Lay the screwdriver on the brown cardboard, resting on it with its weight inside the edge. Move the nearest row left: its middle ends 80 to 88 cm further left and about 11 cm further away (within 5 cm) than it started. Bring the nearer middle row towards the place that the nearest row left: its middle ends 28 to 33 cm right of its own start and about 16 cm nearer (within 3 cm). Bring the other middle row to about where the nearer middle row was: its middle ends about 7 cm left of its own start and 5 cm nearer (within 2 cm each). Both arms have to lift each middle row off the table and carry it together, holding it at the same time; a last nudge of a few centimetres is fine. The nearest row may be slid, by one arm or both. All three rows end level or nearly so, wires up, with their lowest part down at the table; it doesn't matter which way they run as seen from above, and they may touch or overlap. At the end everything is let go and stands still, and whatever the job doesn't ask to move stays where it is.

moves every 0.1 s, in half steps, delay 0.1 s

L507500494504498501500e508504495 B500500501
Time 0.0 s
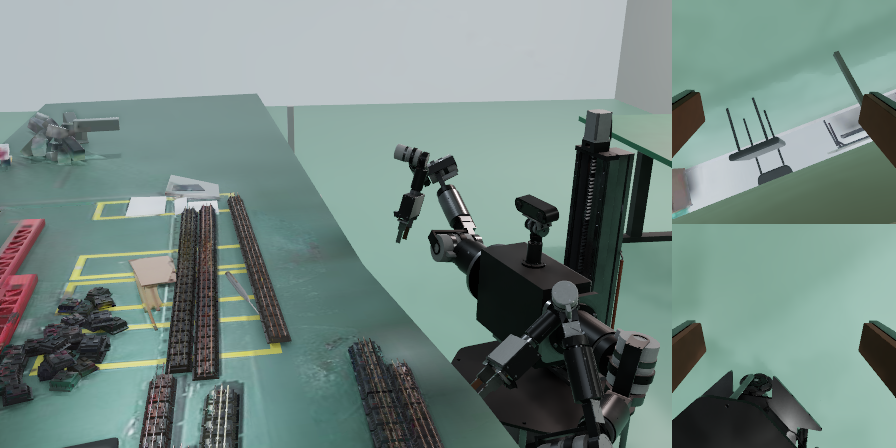C520 R557740870475596490537519591074e590703951 L574735612427562472505464407074e632743569 E500508

L522500474518492504500e533518480
L546500451537482509500e567534463
L574500433550474514500e601546452
L599494421559468520500e631554450
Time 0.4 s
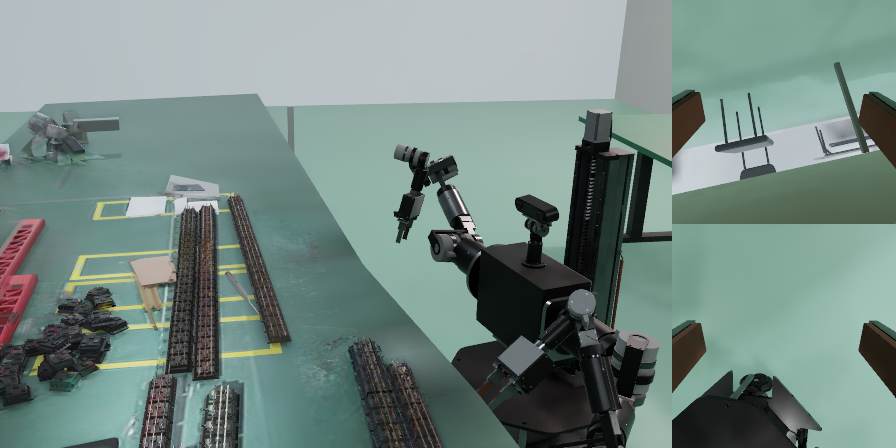C520 R557740870475596490537519591074e590703951 L581735605426563478516484403074e643748564 E500508

L623486415566462524500e659556456
L644474421568458529500e680552468
L658464436563456532500e691542485
L672452455560458535500e699530505
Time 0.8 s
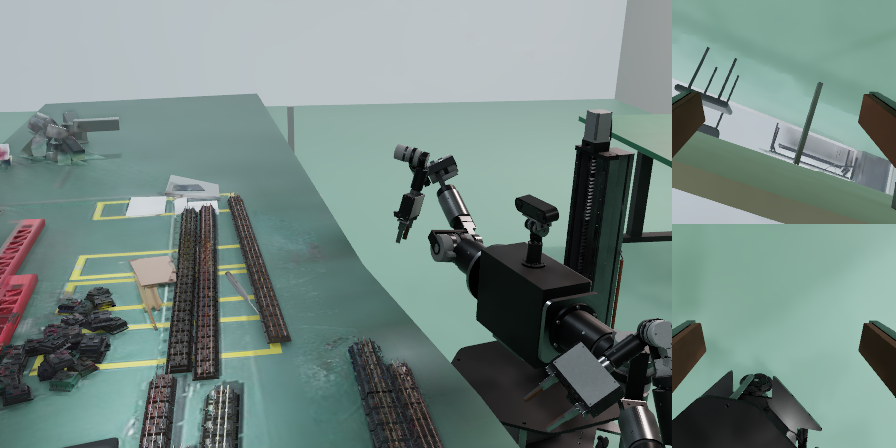C520 R557740870475596490537519591074e590703951 L609731589419556486541537416074e677759557 E500508

L674444479553460536500e694518524
L669438505544464536500e685502541
L650440528533470531500e663490549
L627444543526476527500e639480556
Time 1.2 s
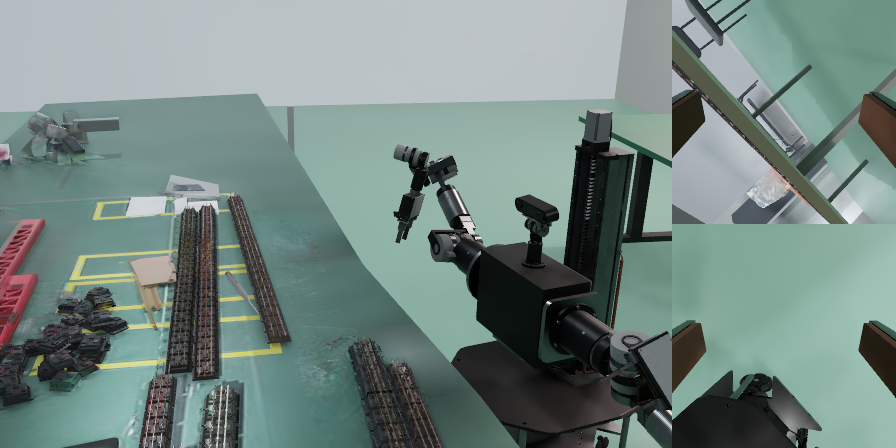C520 R557740869475596490537519591074e589703951 L646718587410539480544575451075e717762562 E500508

L601452550520482522500e613478552
L571464544512486515500e581480545
L541478526505492510500e545488528
L514494509e515496510
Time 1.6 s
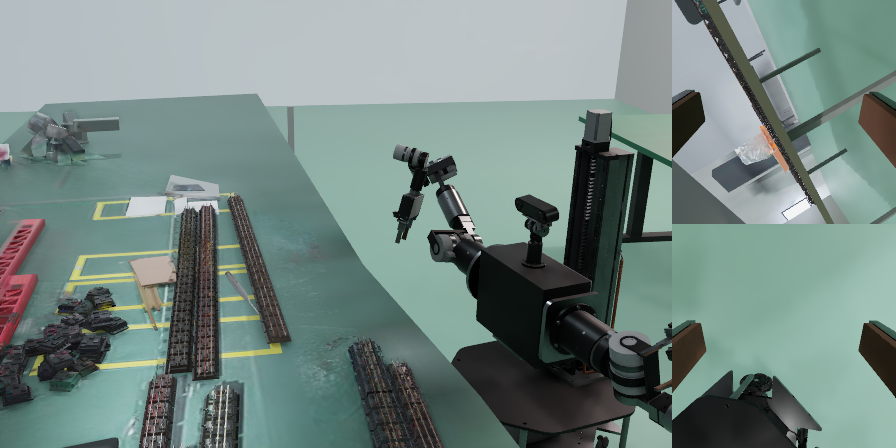C520 R556740869475596490536519591074e589703951 L666709596408528473537587466075e740758572 E500508

hold
hold
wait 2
L501500503503500497500e509496505
L504500506513500494500e528484517
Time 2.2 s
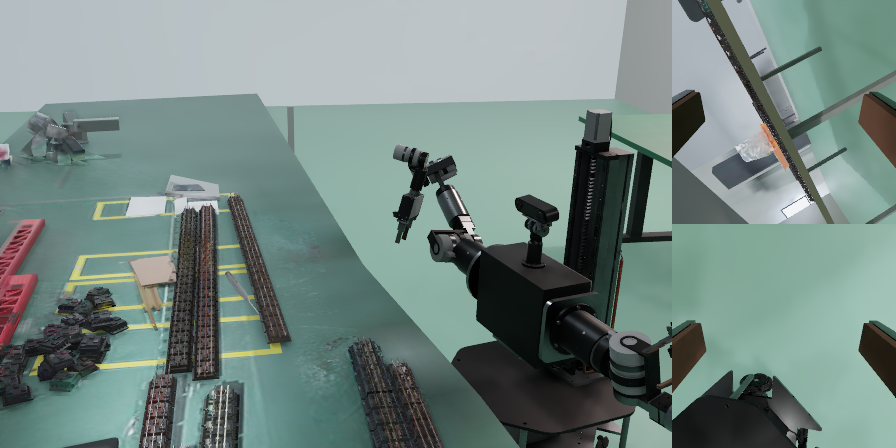C520 R556740869475596490536519591074e589703951 L667708597408528472537587467075e743757574 E500508

L508498514523498489500e549470533
L511492521534496483500e568450551
L510484525546494481500e579428568
L506468530554488480500e583406586
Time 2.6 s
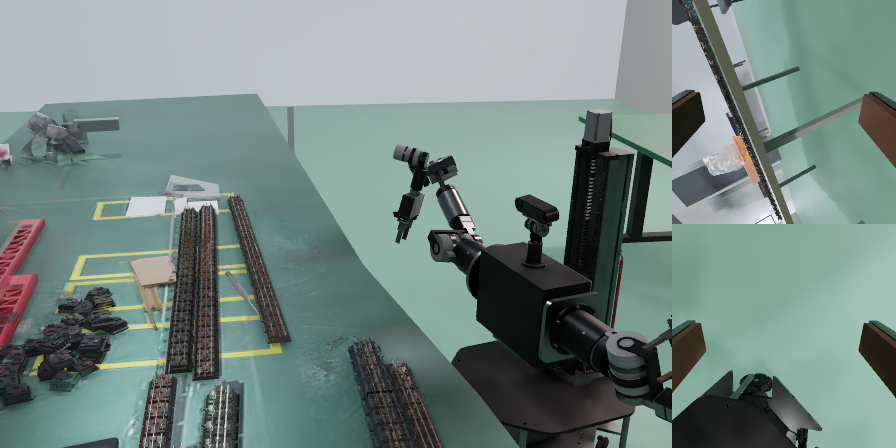C520 R557740869475596490537519591074e589703951 L669706602413545481547588492075e755745585 E500508

L501450532560482482500e576380601
L488428532566474484500e564354615
L468408529566468488500e539334625
L446386525565460492500e509318636
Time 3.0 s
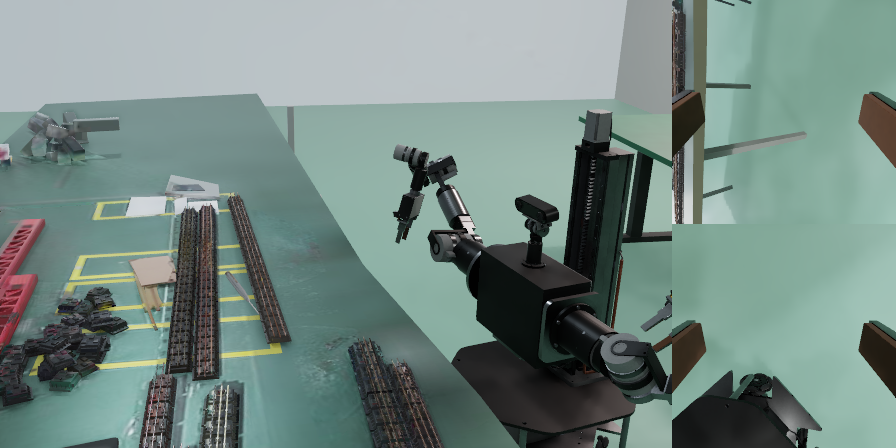C520 R557740869475596490537519591074e589703951 L667693609420559491553577536075e767721605 E500508

L423374516559456496500e473312637
L400362512551452502500e438312639
L379362510540452506500e407328634
L358360515532454512500e378342634
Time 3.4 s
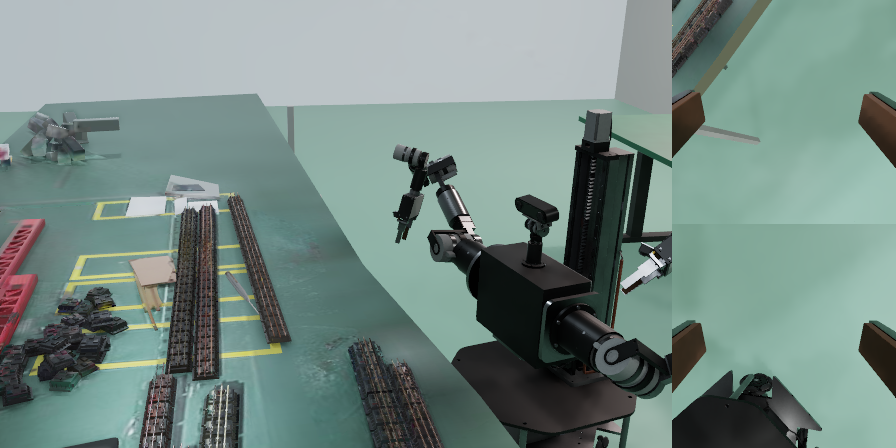C520 R557740869475596490536519591074e589703951 L648664613422562491532551580075e759682635 E500508

L346372519523458513500e360368623
L339386532516464514500e350394611
L338400546509470516500e350420600
L342418556503478514500e356444589
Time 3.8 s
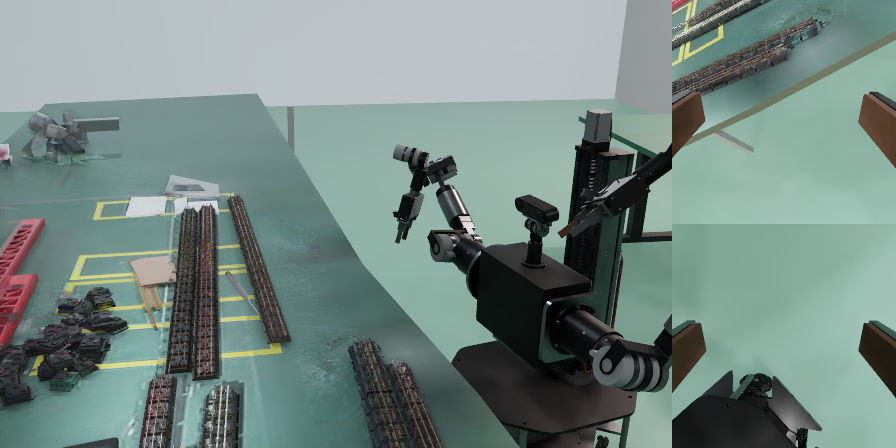C520 R557740869475596490536519591074e589703951 L615635619419554478500538592075e730655660 E500508

L360442561500486511500e372464574
L380458558498492510500e395480559
L410476547497496507500e424490542
L449490528e457496523
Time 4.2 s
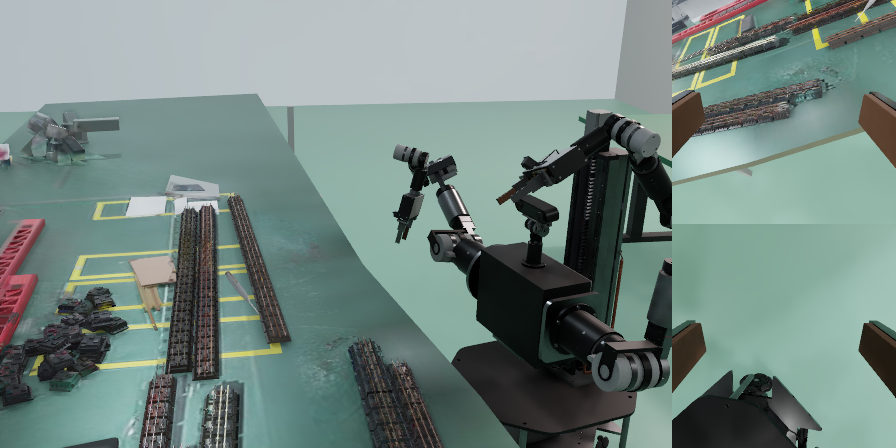C520 R557740869475596490537519591074e589703951 L586623631417546470487537592075e706648675 E500508

L483498511e483498506
hold
hold
hold
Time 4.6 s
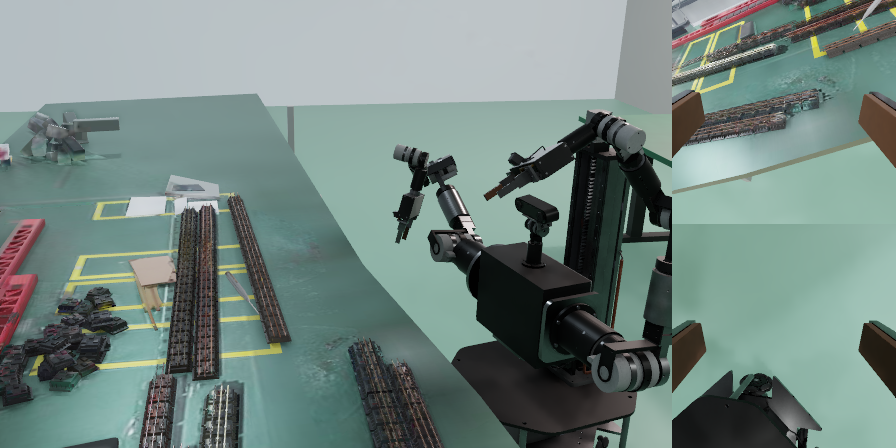C520 R557740869475596490537519591074e589703951 L582622634416546470487537592075e701647677 E500508

hold
R498496499e500498500
R489484496499500504500e501494496
R478464490497498509500e502486494
R469446486493496512500e503480491
R459428483492496516500e505474487
